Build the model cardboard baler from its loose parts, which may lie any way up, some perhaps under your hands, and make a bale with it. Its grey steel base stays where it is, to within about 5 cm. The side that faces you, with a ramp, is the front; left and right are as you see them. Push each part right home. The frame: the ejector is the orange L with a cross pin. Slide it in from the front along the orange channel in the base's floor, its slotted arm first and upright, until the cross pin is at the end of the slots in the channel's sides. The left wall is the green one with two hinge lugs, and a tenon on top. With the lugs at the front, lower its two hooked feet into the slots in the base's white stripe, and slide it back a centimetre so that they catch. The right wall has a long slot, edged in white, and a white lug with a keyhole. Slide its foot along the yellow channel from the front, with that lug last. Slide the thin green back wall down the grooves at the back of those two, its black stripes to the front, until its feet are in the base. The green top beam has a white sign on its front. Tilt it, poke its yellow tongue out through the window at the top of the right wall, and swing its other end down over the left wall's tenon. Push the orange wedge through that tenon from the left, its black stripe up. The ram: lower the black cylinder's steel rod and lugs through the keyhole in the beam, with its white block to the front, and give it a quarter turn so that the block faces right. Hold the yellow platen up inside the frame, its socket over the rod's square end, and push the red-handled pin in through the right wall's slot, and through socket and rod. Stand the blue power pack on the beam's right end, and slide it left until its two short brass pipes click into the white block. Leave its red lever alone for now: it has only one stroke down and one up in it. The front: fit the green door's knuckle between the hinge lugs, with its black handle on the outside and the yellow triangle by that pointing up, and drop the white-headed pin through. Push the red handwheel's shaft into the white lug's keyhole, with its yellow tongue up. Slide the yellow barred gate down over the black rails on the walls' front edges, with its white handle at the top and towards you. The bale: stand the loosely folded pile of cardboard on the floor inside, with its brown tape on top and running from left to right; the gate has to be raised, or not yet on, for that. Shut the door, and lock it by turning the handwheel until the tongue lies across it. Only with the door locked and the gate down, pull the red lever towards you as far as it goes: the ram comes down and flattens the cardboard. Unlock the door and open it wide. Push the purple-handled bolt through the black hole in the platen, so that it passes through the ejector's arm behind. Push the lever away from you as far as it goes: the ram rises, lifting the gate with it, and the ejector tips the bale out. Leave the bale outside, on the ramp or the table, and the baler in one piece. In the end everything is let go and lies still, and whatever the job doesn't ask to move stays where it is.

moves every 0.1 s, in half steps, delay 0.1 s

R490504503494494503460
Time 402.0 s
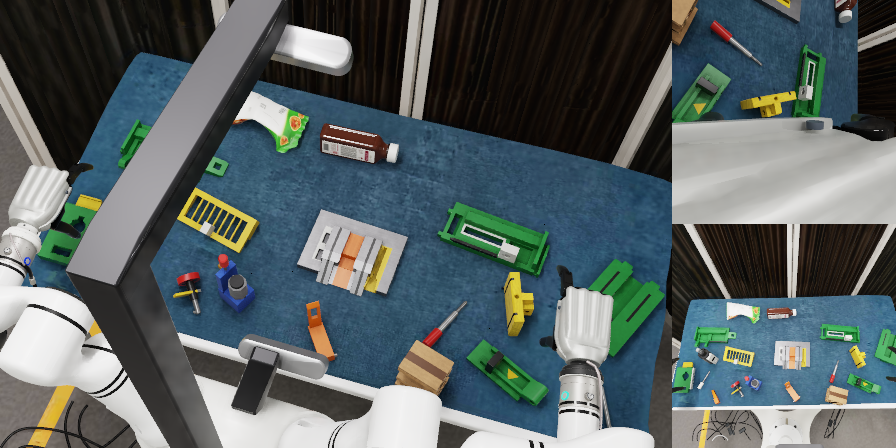C560 R588823396466574558520445581103e584759311 L389832451546582534518453587103e354762379

R479506506486490505460
R457512514482486504460
R440518521481484506464
R440520521483484506475
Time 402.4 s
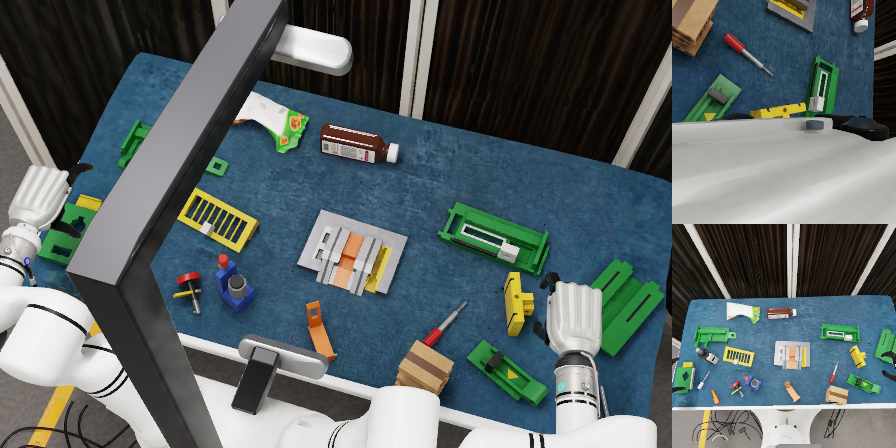C560 R582825398460578549516454587040e584755313 L389832451546582534518453587103e354762379

R440520519484486505500
R436522518484486505500
R430522522483486506500
R461512514490492503500
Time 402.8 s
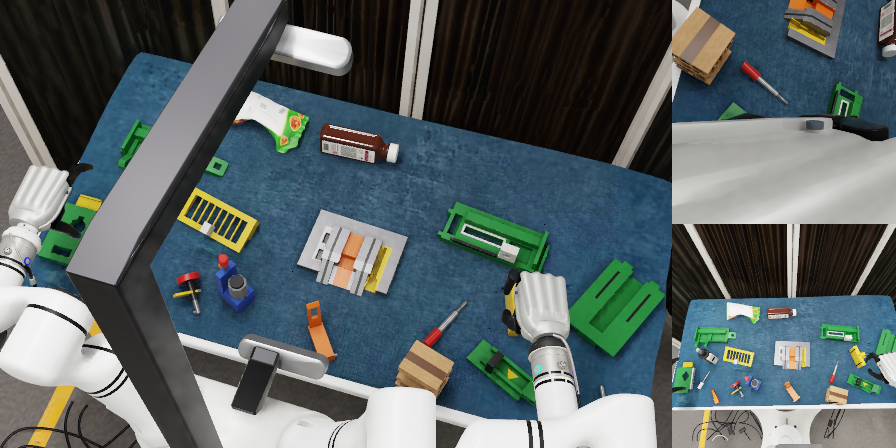C560 R570830402452581535509465593023e584751318 L389832451546582534518453587103e354762379

R459512512492492503500
R448520515488492503500
R428524519485488507500
R453512514491492505500
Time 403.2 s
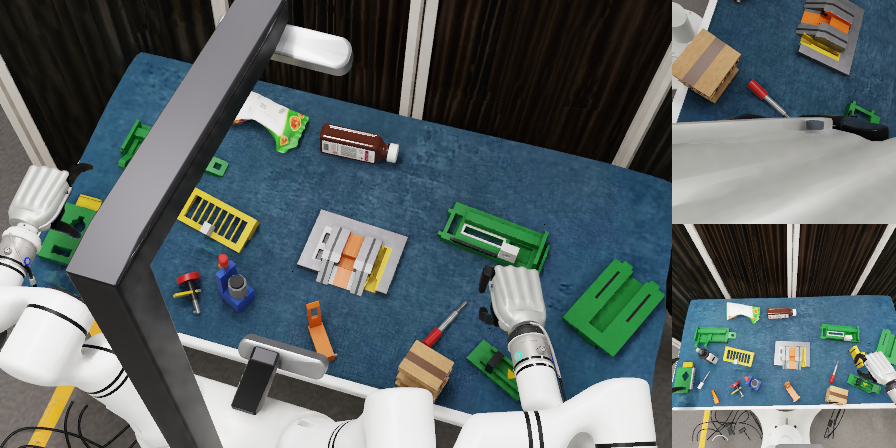C560 R560833404449582525504473596023e584751323 L389832451546582534518453587103e354762379

R455512514492492503500
R444520517488490505500
R424524521487486507500
R453514514494492503500
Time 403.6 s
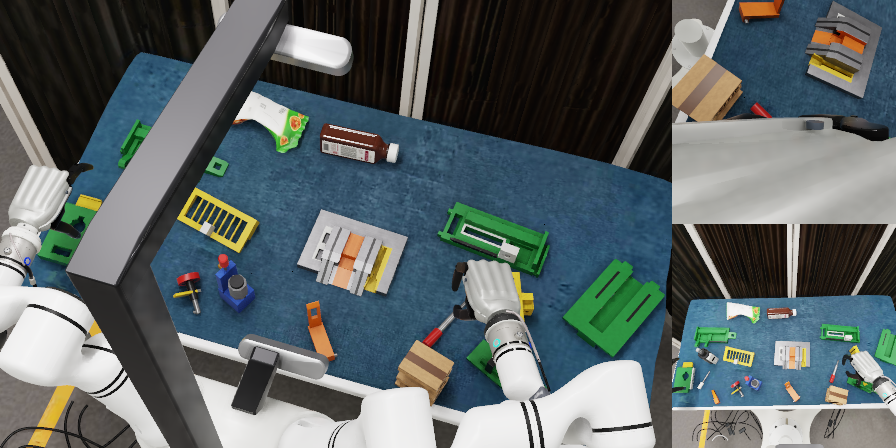C560 R550837407445582516499481598023e584751328 L389832451546582534518453587103e354762379

R453514514491492505500
R444520517488492505500
R426524519487488507500
R451514512491492505500
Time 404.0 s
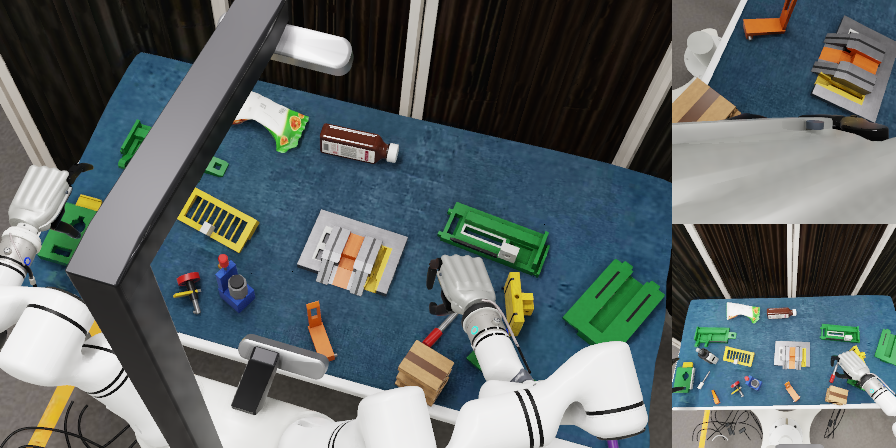C560 R540841410442582506494488599023e583753335 L389832451546582534518453587103e354762379

R453516510492492503500
R444520515489490505500
R424526517487488507500
R455514512492492503500
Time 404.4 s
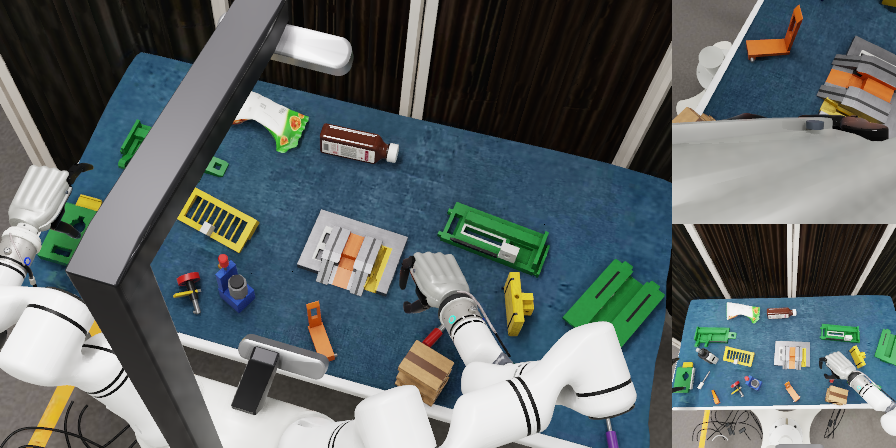C560 R530845412440580497488495599023e581755342 L389832451546582534518453587103e354762379

R453516510492492503500
R447524513490490503500
R426530513485488507500
R453516508491492505500
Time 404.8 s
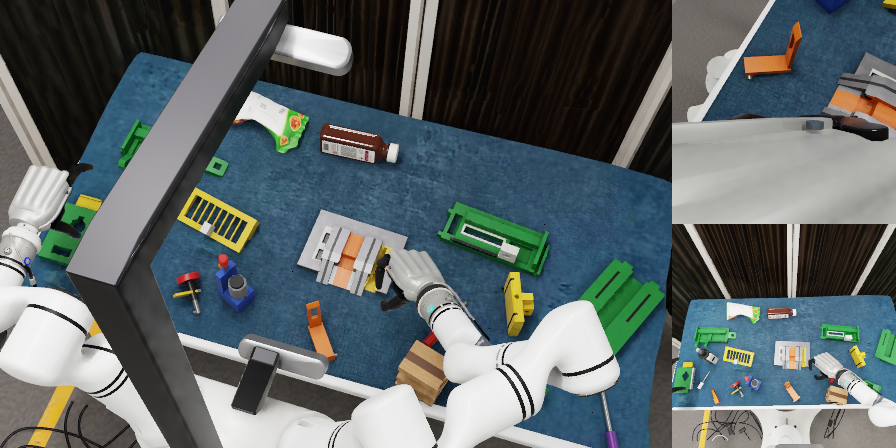C560 R519850414438578487482502598023e578758350 L389832451546582534518453587103e354762379

R455518506492492503500
R447528507488490503500
R435530506488488505500
R457518504492492503500
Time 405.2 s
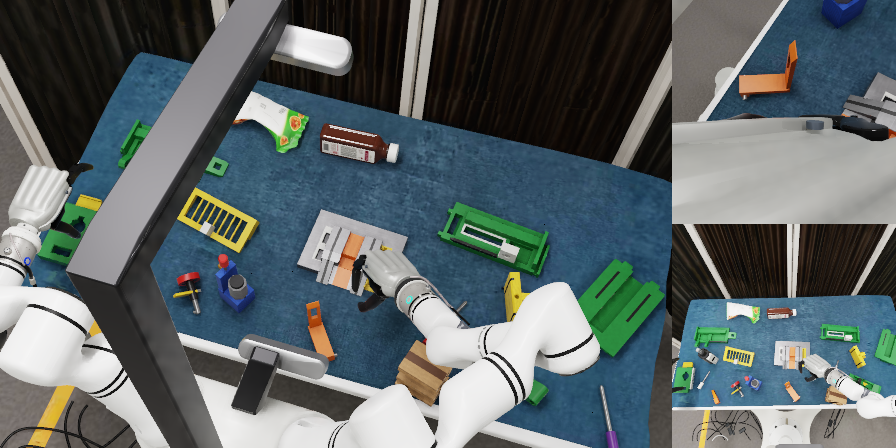C560 R510855416437575478476509597023e574760358 L389832451546582534518453587103e354762379

R470516501494494503500
R470518499494494503500
R468520497492492503500
R472516497494494503500
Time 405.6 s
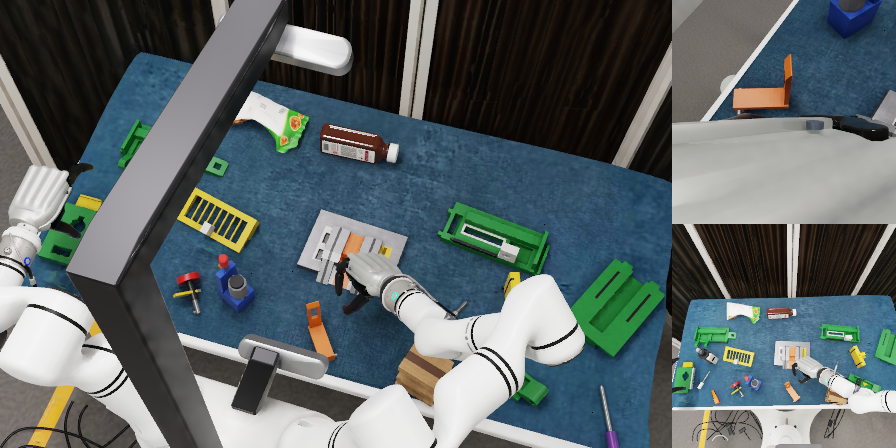C560 R503859415437572471472514595023e570763362 L389832451546582534518453587103e354762379

R484510501
R486508497
R488508497498498500500
R488510495
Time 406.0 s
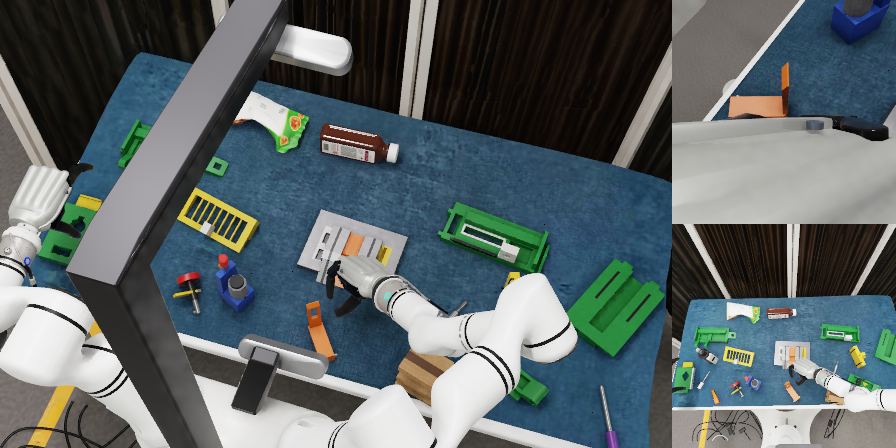C560 R500861415437570468470515594023e569765363 L389832451546582534518453587103e354762379

R488512495
R488512495
R490510497
R494504499
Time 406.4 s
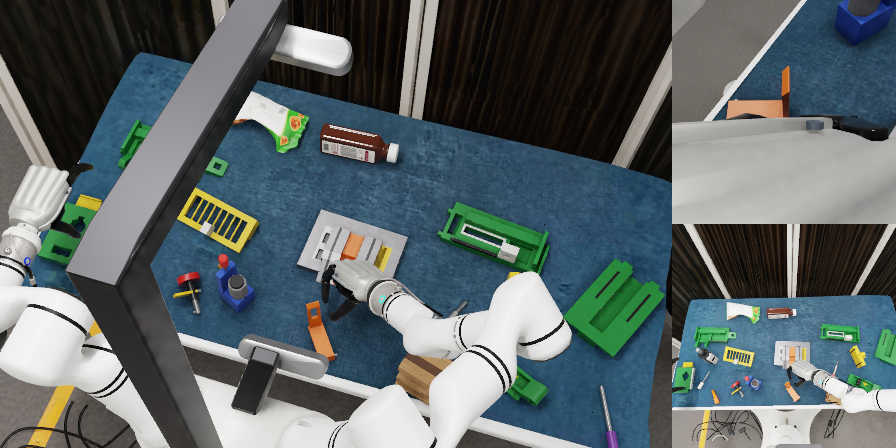C560 R498863414437570467469516594023e567767364 L389832451546582534518453587103e354762379

hold
hold
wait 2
R492510495
R483520490
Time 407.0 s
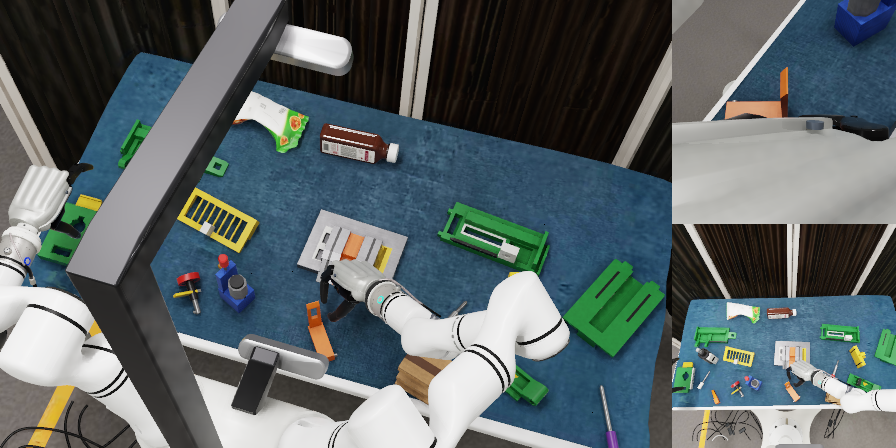C560 R497863414437570467469516594023e567768365 L389832451546582534518453587103e354762379

R479524488
R481520490
R487514493
R488512495
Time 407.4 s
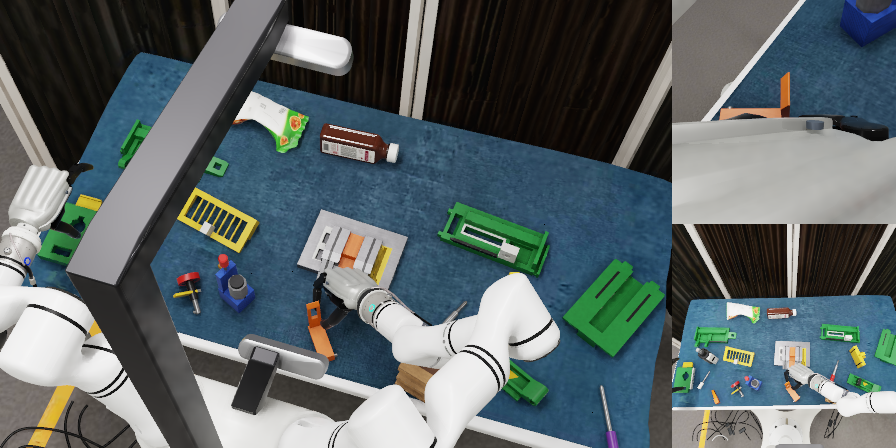C560 R494867412437570467469516594023e565771366 L389832451546582534518453587103e354762379

R490512497
R490512495
R490510495
R490510495
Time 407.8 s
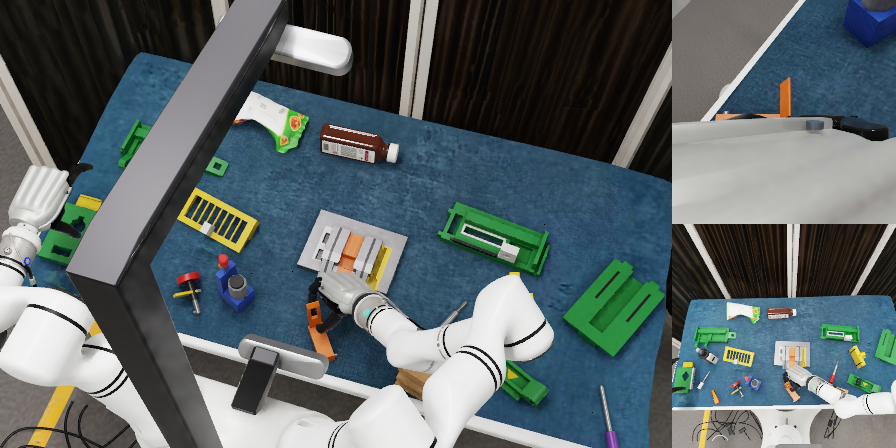C560 R492870411437570467469516594023e563774367 L389832451546582534518453587103e354762379

R494506497500500502476
R498502500500500502476
hold
hold
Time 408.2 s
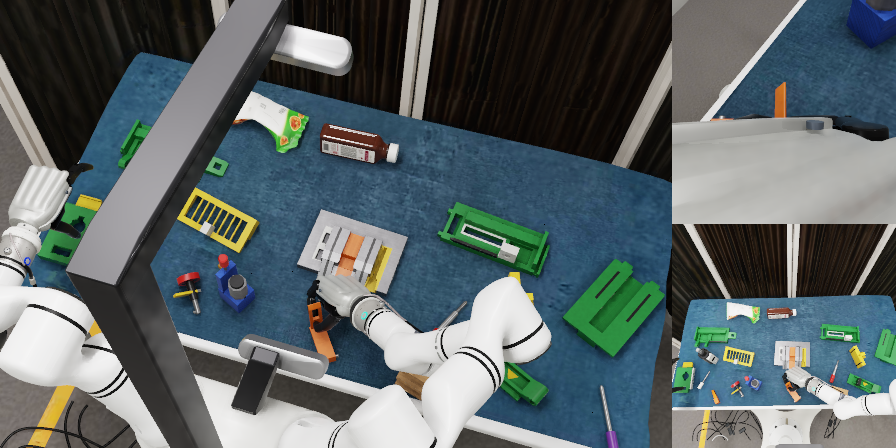C560 R491871410437570467469516594005e563775367 L389832451546582534518453587103e354762379

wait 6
R500488500
R500476500
R500460502
R502454504
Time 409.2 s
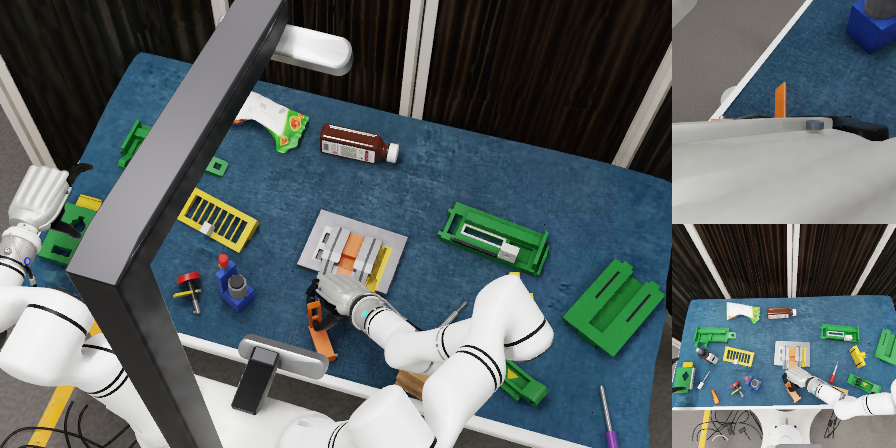C560 R491868410436569467469516594005e563772367 L389832451546582534518453587103e354762379

R502456504
R502460502
R502476502
R502490502
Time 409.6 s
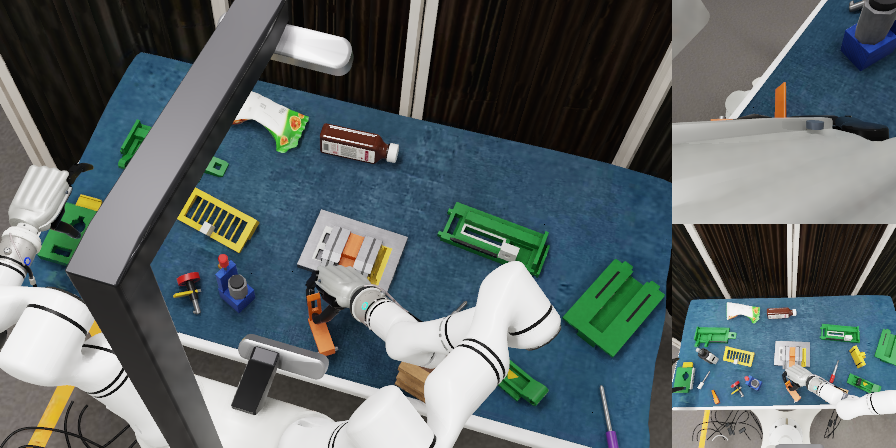C560 R491860410436569467469516594005e564766368 L389832451546582534518453587103e354762379

hold
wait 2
R505496509502508498499
R508496517506518499499
R517494534510530501499
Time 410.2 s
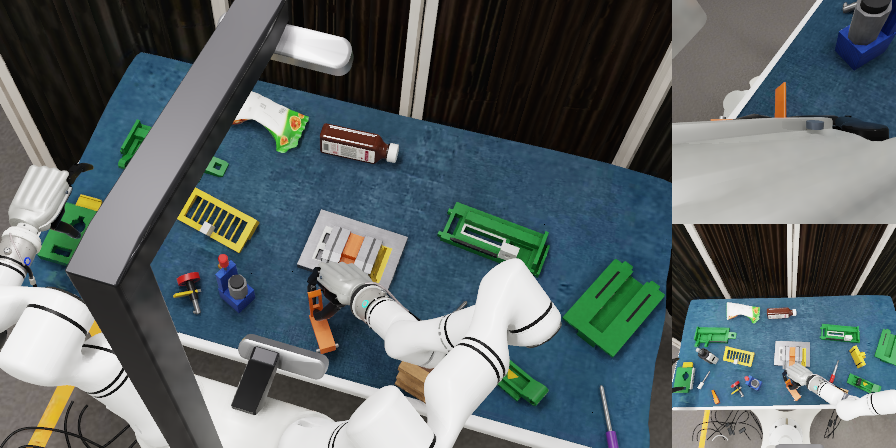C560 R492859412435571471473514595005e563765369 L389832451546582534518453587103e354762379

R522496544510534501499
R529496557510536501499
R528496563510536501499
R518498544506524501499
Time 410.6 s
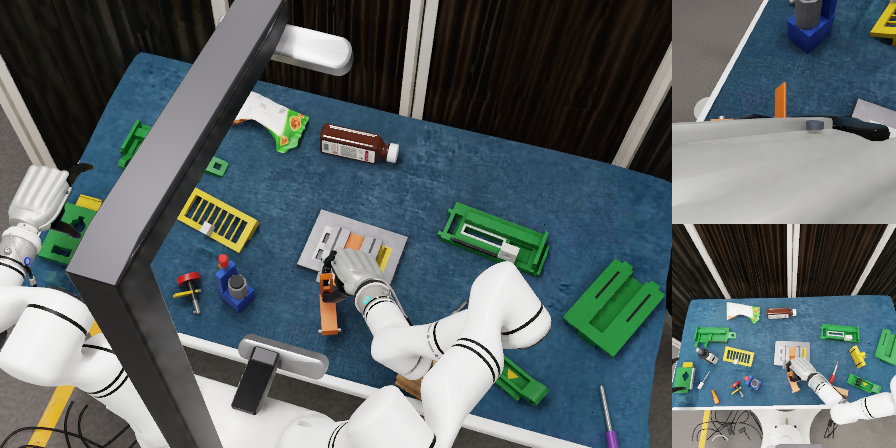C560 R497858422431572492496507600005e561769370 L389832451546582534518453587103e354762379

R515502537506520501499
R514504539506518501499
R517506538506518501499
R511508529504512500499
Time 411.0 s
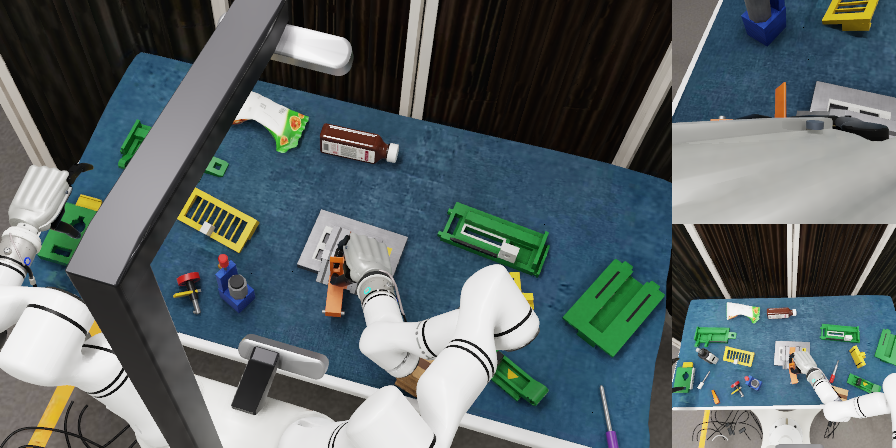C560 R501858430430572505511503599005e559774371 L389832451546582534518453587103e354762379

R506510523504510500499
R506508521502508500499
R503508516502506502499
R501504510
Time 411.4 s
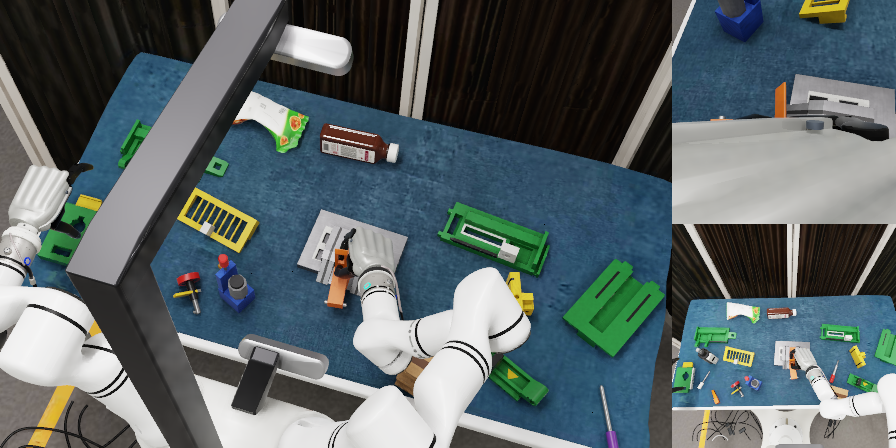C560 R503860435431571512517501598005e557777371 L389832451546582534518453587103e354762379

R499506506
R503508510
R505508512
R503508510
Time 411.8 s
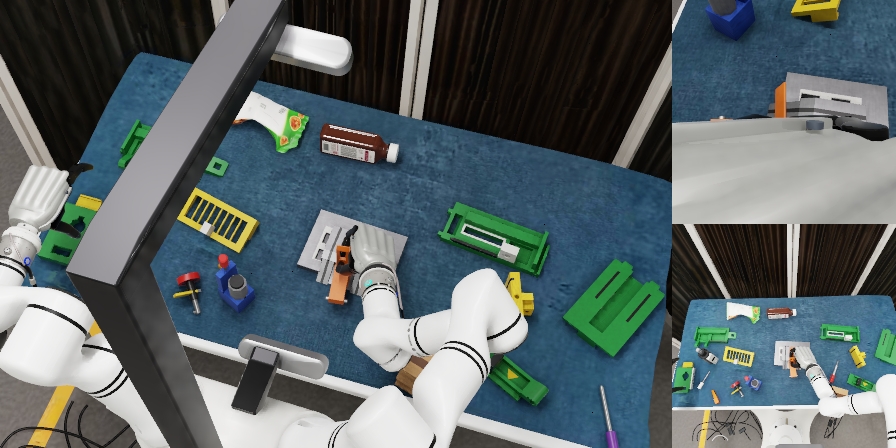C560 R503861437431571513518500598005e556777371 L389832451546582534518453587103e354762379

R499504506
hold
hold
hold
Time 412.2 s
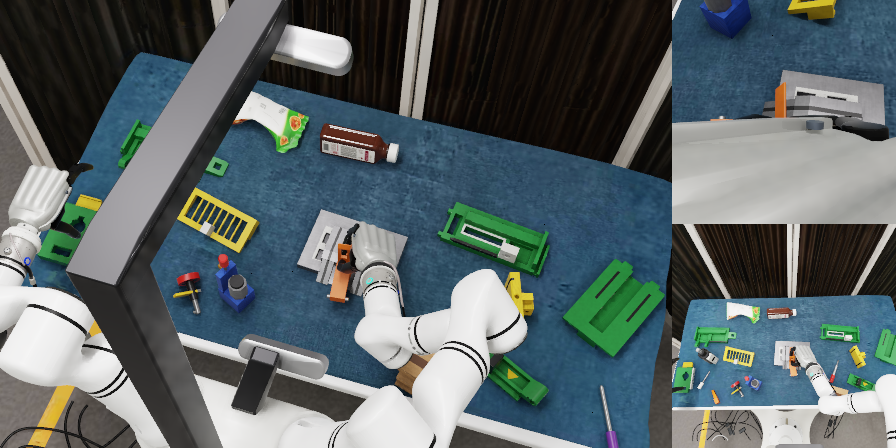C560 R504862438431571513518500598005e556778371 L389832451546582534518453587103e354762379

R500504504
R503508508498500498499
R503506508
R501506510
R501508510
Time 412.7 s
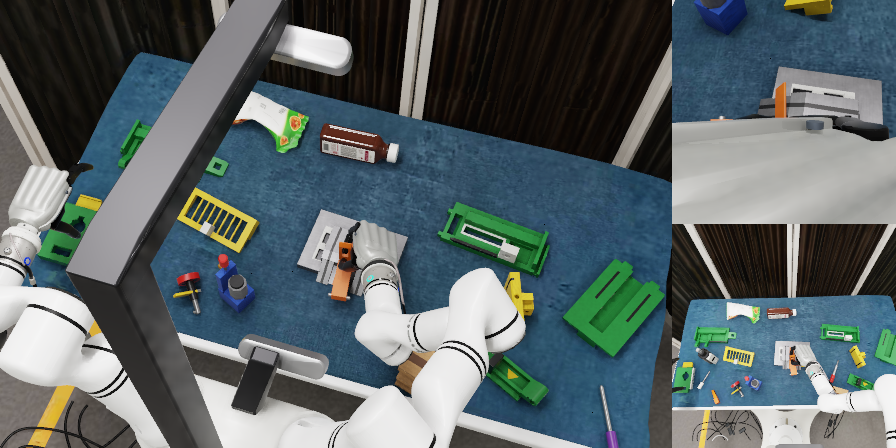C560 R504863439431572512519501598005e555778372 L389832451546582534518453587103e354762379

R501506508
R499502506
R499500506
R499500508
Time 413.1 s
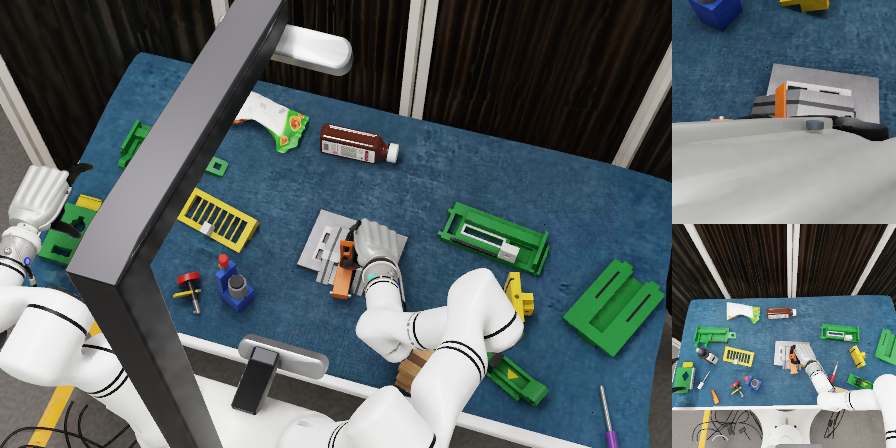C560 R505864441432572512519501598005e555778372 L389832451546582534518453587103e354762379

R501500506
R500500500
hold
hold
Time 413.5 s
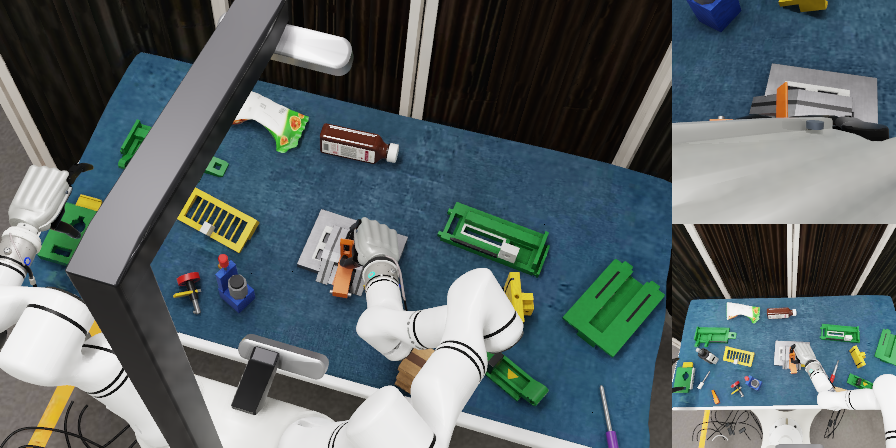C560 R505864441431572512518501598005e555778372 L389832451546582534518453587103e354762379

hold
R502498498
R504498498
R504500498
R506502499
R508502497
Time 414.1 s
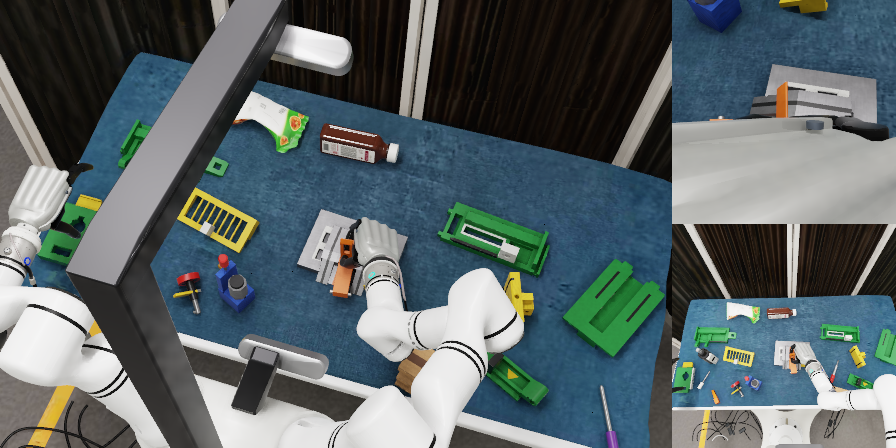C560 R505863441431572512518501598005e555778372 L389832451546582534518453587103e354762379

R510502497
R512502497
R512502497
R500500500500500500499
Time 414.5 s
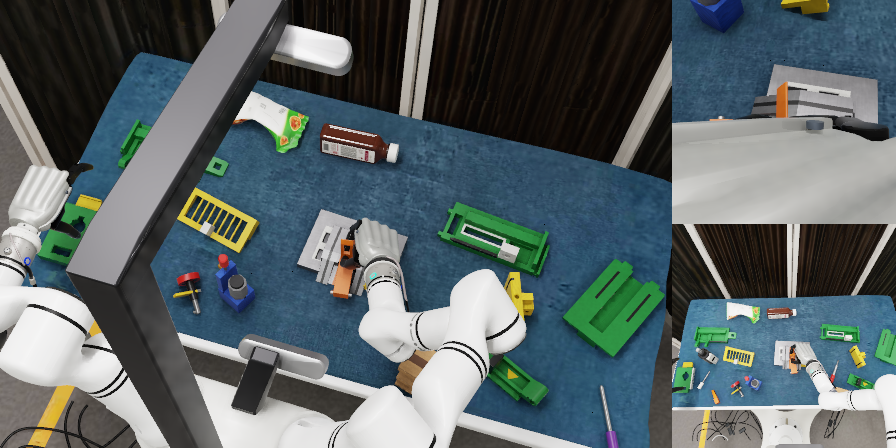C560 R505863441431571512518501598005e556778371 L389832451546582534518453587103e354762379

R500500500
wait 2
R502500500500506500499
R502500500500514500499
R498502500500516500499
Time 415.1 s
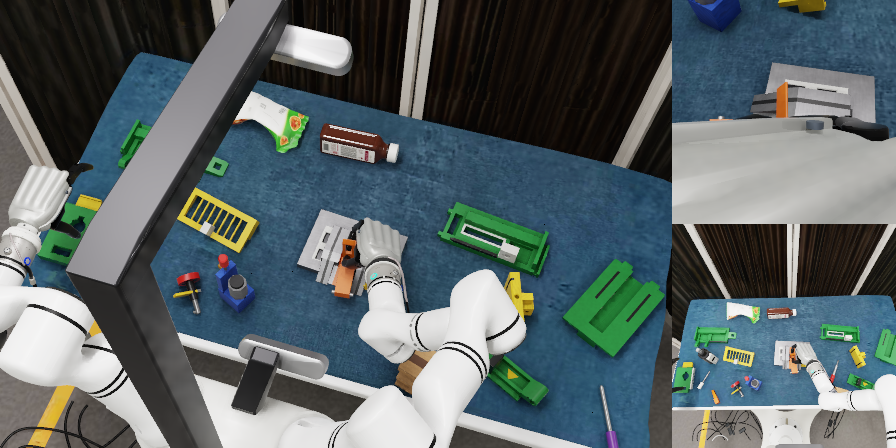C560 R506863441431571514521500598005e555779371 L389832451546582534518453587103e354762379

R496502500500516500499
R496502500498512502499
R496502500498508502499
R498500502
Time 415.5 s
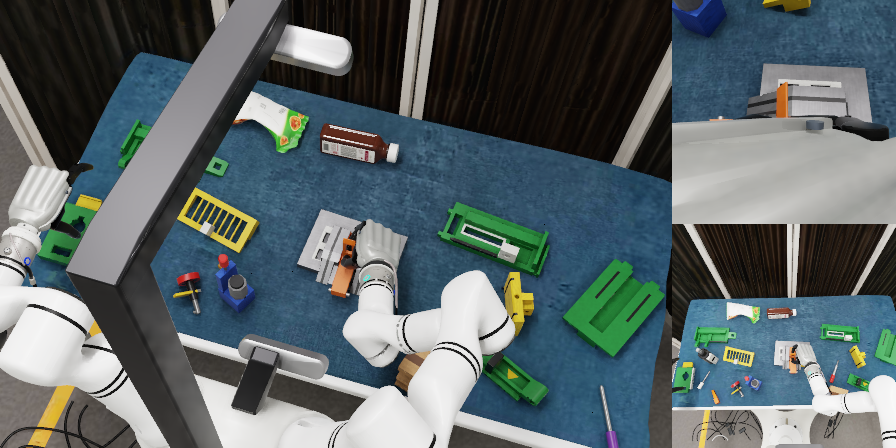C560 R506863441433571521530500595005e552781372 L389832451546582534518453587103e354762379

R498500504500504500499
R500500504
R500502504
R501502506
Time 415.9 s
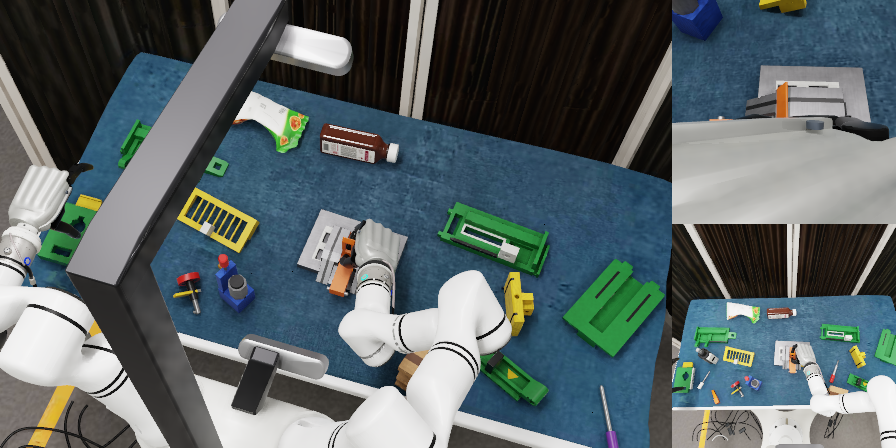C560 R506863442433571522532500595005e551781372 L389832451546582534518453587103e354762379

R500500500
R500500500
hold
hold
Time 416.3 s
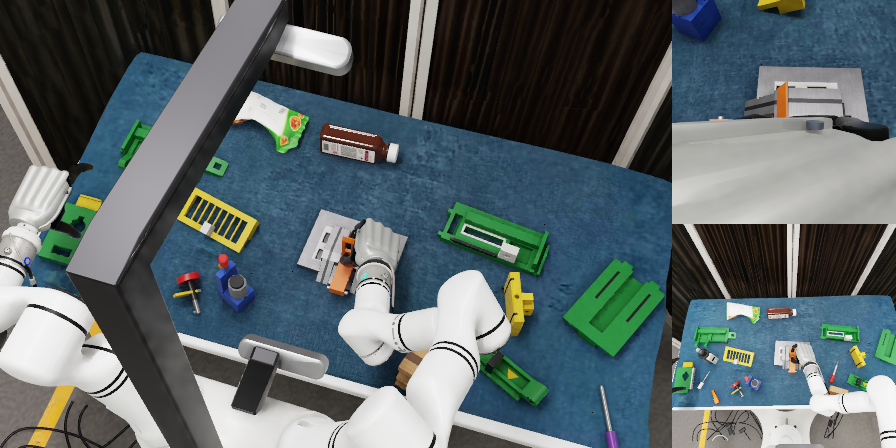C560 R506863442433571522532500595005e551782372 L389832451546582534518453587103e354762379

hold
R500502500504500498499
R500504500506500499499
R500508498
R502508500
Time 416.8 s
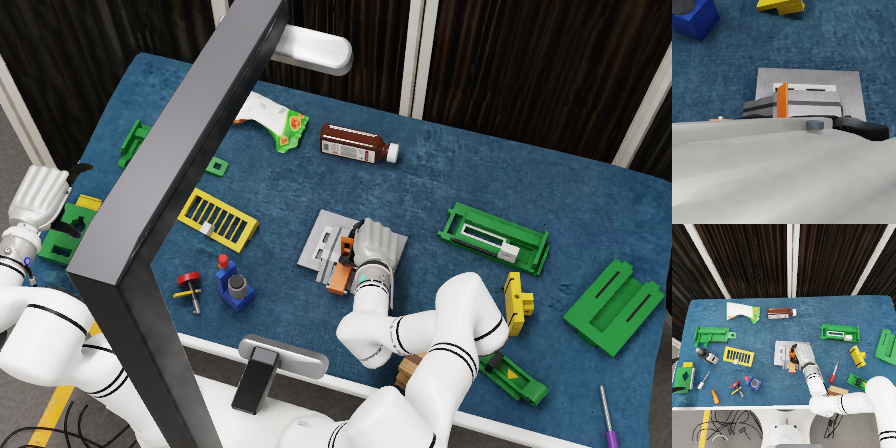C560 R505863442434571524532498595005e551783372 L389832451546582534518453587103e354762379

R502508500
R502508500
R502508500
R502506500
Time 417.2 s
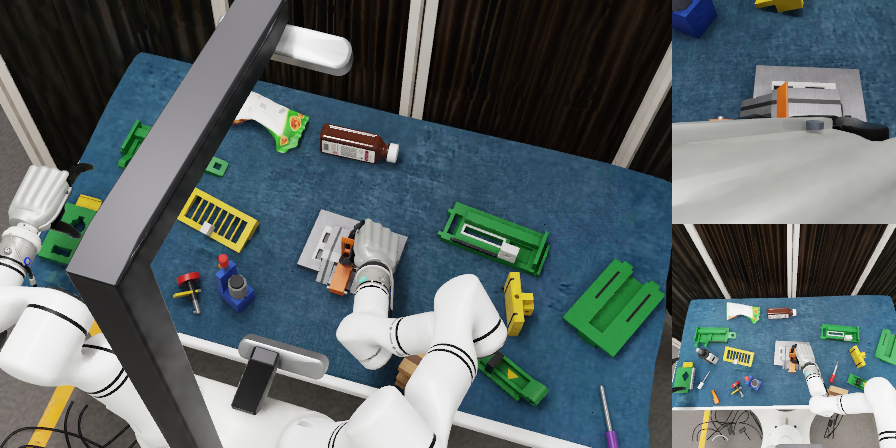C560 R506864443434571524532497595005e550784372 L389832451546582534518453587103e354762379

R502504498
R502504498
R502504498
R502504498
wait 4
R502500502
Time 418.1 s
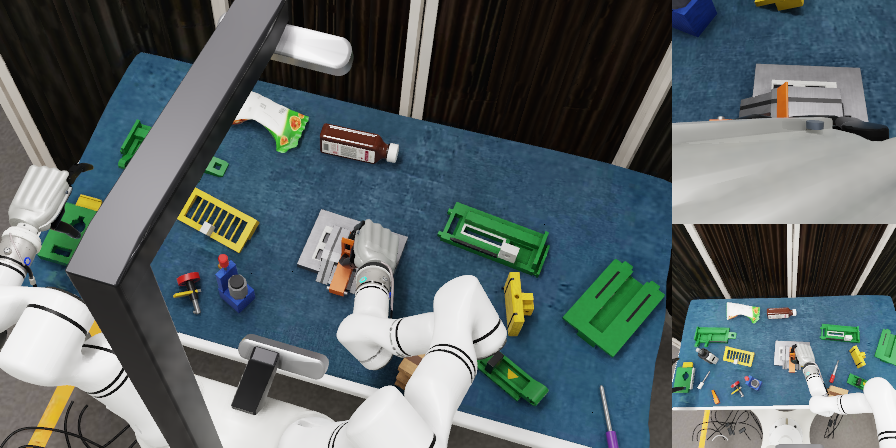C560 R506865443434571524532498595005e550784372 L389832451546582534518453587103e354762379

R502498502
R503498508
R505498512
R508496517
R508494519
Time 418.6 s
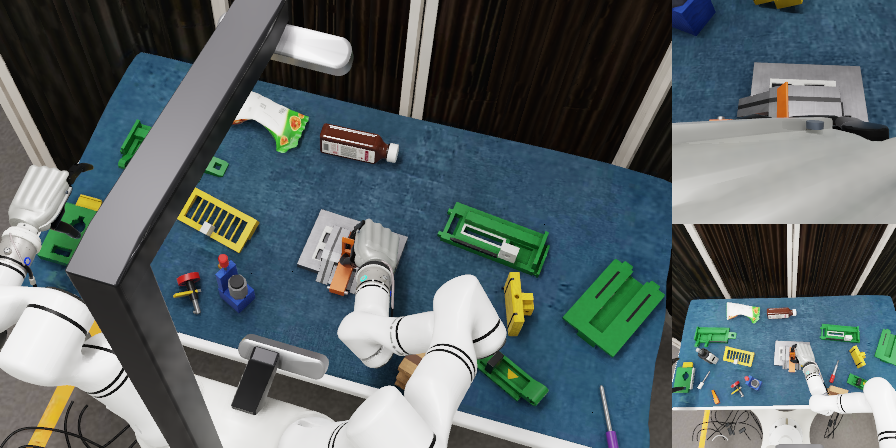C560 R506865443434571523532499595005e550784372 L389832451546582534518453587103e354762379

R500500500500500500499
R500500500
hold
hold
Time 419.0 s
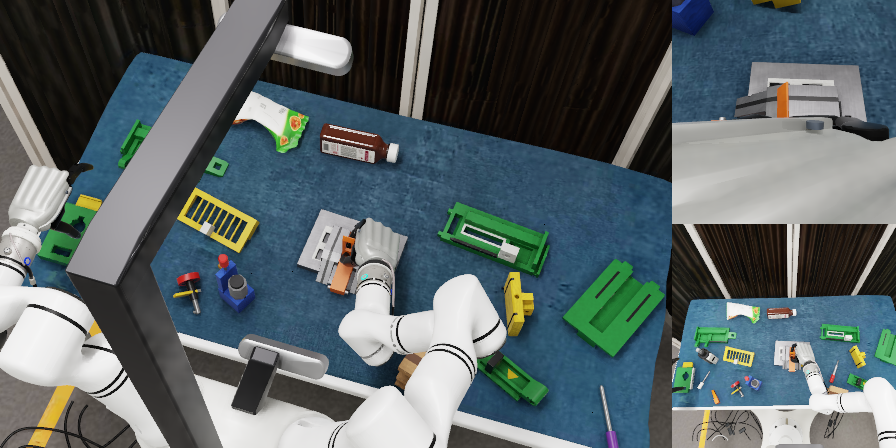C560 R506866444433571523532499595005e550784372 L389832451546582534518453587103e354762379

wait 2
R502498502500498500499
R502496504500494500499
R500500500500500500499
R500500500500500500499
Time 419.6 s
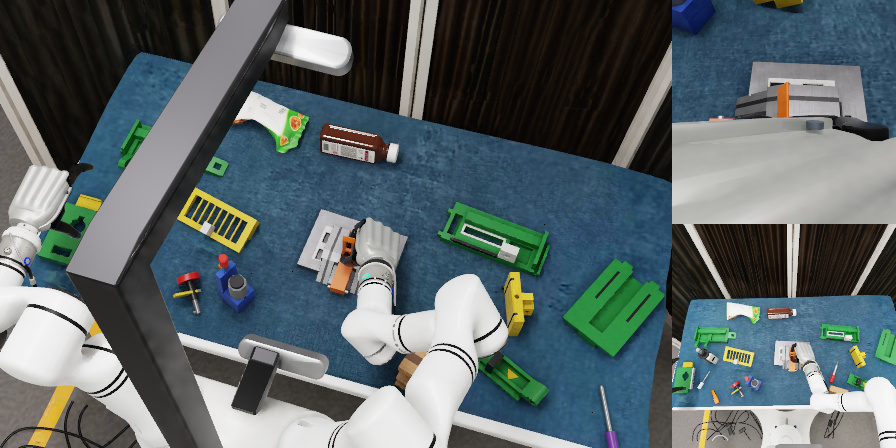C560 R506866444433571522531499595005e550783372 L389832451546582534518453587103e354762379

hold
hold
hold
hold
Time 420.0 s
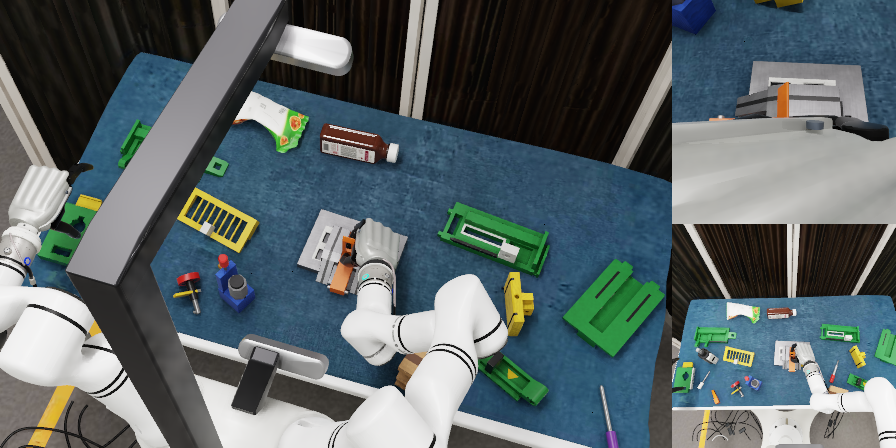C560 R506866444433571522531499595005e550784372 L389832451546582534518453587103e354762379

R500496502500506500499
R502496504500512500499
R503496510500508500499
R500500500500500500499
